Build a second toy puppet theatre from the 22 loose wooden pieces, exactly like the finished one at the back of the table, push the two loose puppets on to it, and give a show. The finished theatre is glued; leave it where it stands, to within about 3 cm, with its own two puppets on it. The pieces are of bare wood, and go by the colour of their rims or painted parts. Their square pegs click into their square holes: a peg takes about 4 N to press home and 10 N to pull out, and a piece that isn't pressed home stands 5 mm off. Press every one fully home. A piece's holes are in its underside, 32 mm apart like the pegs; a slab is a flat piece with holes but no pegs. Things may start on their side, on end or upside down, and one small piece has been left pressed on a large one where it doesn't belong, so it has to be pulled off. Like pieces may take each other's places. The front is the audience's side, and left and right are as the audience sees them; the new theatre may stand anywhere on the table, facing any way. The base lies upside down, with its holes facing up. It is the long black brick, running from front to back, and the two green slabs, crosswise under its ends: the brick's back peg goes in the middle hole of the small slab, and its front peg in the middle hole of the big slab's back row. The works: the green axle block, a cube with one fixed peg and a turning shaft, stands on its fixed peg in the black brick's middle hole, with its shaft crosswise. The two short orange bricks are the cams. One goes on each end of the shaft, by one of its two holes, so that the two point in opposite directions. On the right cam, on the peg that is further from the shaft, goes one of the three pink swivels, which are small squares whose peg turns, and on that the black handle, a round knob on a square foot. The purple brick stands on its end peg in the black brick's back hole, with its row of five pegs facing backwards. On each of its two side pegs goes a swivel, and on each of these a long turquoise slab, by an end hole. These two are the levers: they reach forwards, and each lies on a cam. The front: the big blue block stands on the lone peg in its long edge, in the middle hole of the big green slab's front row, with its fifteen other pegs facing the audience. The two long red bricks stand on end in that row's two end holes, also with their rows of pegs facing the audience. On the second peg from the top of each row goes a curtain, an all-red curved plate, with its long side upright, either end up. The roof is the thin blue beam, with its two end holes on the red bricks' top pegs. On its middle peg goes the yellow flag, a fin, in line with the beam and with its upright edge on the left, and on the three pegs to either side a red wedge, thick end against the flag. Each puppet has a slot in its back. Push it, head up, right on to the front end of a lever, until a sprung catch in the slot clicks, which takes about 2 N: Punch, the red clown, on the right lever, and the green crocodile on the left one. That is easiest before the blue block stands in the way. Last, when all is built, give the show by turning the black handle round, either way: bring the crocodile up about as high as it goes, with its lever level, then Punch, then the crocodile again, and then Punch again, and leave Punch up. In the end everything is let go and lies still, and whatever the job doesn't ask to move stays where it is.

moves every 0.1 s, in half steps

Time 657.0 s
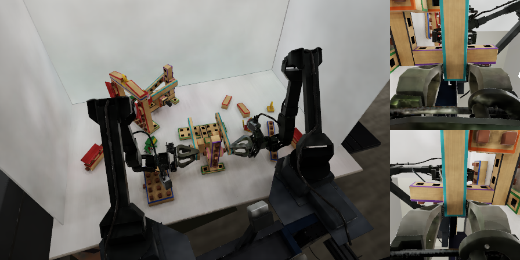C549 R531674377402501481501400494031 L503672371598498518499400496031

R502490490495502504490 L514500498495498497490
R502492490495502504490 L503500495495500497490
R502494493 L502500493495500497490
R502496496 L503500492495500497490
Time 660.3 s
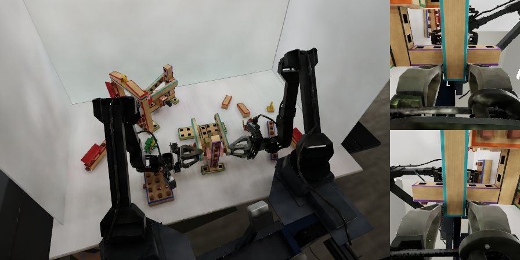C549 R529673375402498483503400497031 L506672370598498518498400498031

L503500500
R496500498 L504500499
R496500498 L506500500
R495498497 L506500500
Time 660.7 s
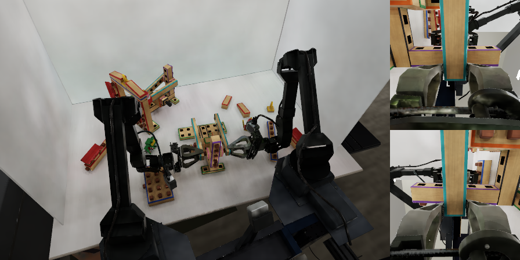C549 R529673375402498483503400497031 L506672370598498518498400498031

R496498498 L507500499
R497498497 L506500500
R497498497 L507502499
R496498498 L507500499
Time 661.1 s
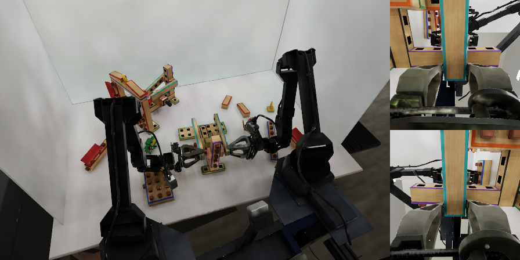C549 R528673375402498483503400497031 L507672371598498518498400499031

R496500498 L506502498
hold
hold
hold
R495500497498500501490 L509500498
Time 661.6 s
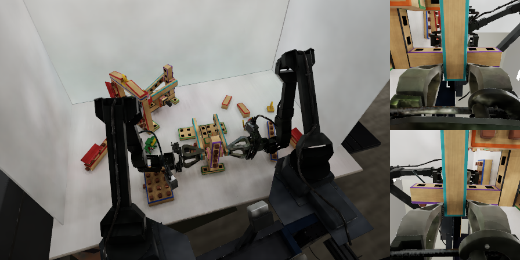C549 R528673375402498482503400497031 L507672371598498518498400499031

R490500495 L517502496501502502490
R489500494500498503490 L522502492501504502490
R491500492 L525500492501506502490
R491500492500496500490 L525500489501508502490
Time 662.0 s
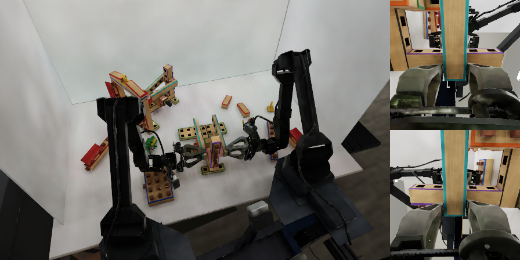C549 R527673374402497483504400498031 L509672371598498518498400498031

R491502492 L525500486501508502490
R491500489502494499490 L531500484501510502490
R491500487503494500490 L533500480500512500490
R491500487502492499490 L534502478500512500490
R491500487502494499490 L534502478500512500490
R491500487502494499490 L533500480503512500490
R493500485503492500490 L531500481503512500490
R494500490503496500490 L524500488500508500490
R496502495 L515500493500504500490
R499500498502498499490 L507502496500502500490
R501500502502500499490 L500500500500500500490
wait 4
R500502503500500500490
R500500503
R500502503494500500490 L500500500482500497490
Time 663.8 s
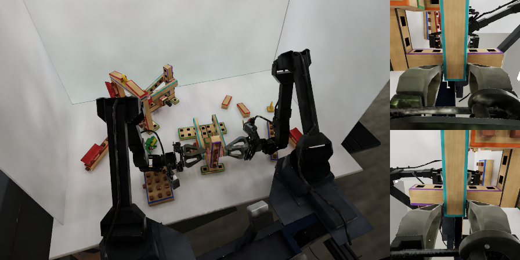C549 R527673375402497483504400498031 L509672371598498519498400499031

R500500500489500499490 L500498500464500494490
R500500500492500499490 L500500500458500494490
L500498500462500493490
L500498500479500497490
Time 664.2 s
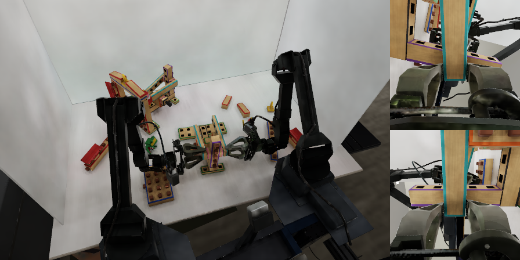C549 R527673375402497483503400501031 L509672371598499519494403522031

L500498500494500500490
hold
hold
R501500502497502500514 L500498500500500500514
R501500502497502500514 L500498500500500500513
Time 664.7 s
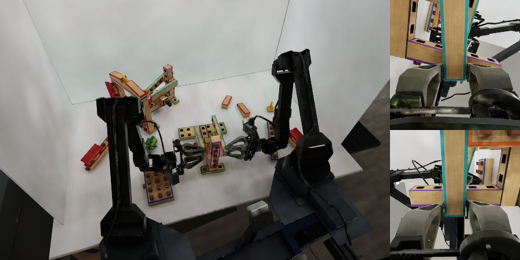C549 R526673375402497483503400502037 L509672371598499519494403525037

R500502500497500500511 L500498500500500500511
hold
hold
hold
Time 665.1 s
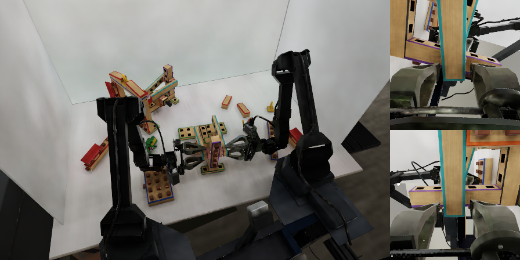C549 R526674375401497483503400503043 L509672371598499519494403525043

L497500503
hold
R515500505502502499500 L476500500500498500500
R530504511 L453500501501496502500
R543504516 L436498499
R546500513 L437494494500496503500
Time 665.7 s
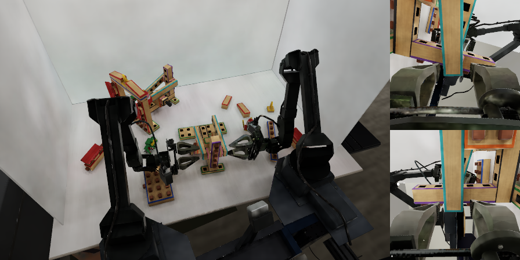C549 R532674376401497484503400503043 L502672372598499520494403525043

R542492509511498504500 L454470489502498506500
R536486508522492507500 L468446491504496507500
R530470516554478514500 L478444487500500500500
R528460523578468517500 L480456486497506490500
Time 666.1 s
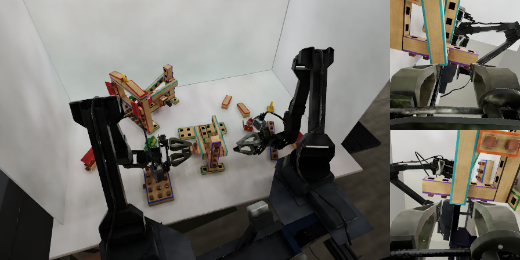C549 R538671378403495475509402483043 L496664370598501521496403524043

R529452531598456521500 L488478489495506491500
R534452537606450522500 L495494494
R541456544609444520500
R545462549608440515500
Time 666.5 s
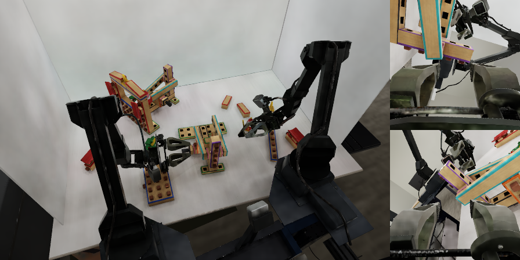C549 R544662385416509447534432435043 L495662369598499519494404526043

R550474568604438508500
R554486581600436503500
R556506605592438497500
R556520620586440492500
